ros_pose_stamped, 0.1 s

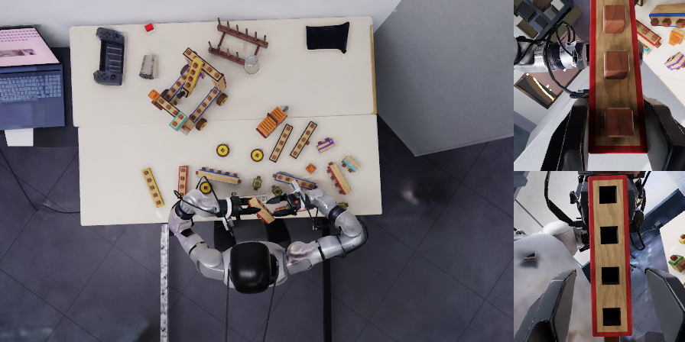R 167 -71 204, -13 97 21, 70 24 -67, 51. L 180 -17 239, -7 -91 -41, 71 24 -66, 31. Camera 240 -24 1505, 5 -1 -100, -9 -100 0
right_pose: {position: {x: 0.1666, y: -0.0711, z: 0.2038}, orientation: {x: -0.556, y: -0.288, z: -0.261, w: 0.734}}
right_gripper: {position: 0.0514}
left_pose: {position: {x: 0.1805, y: -0.0171, z: 0.2385}, orientation: {x: 0.342, y: 0.767, z: -0.511, w: 0.183}}
left_gripper: {position: 0.0312}

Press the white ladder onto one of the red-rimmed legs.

right_pose: {position: {x: 0.1634, y: -0.0495, z: 0.2089}, orientation: {x: -0.555, y: -0.291, z: -0.262, w: 0.734}}
right_gripper: {position: 0.0519}
left_pose: {position: {x: 0.1803, y: -0.0169, z: 0.2384}, orientation: {x: 0.342, y: 0.767, z: -0.511, w: 0.183}}
left_gripper: {position: 0.0000}
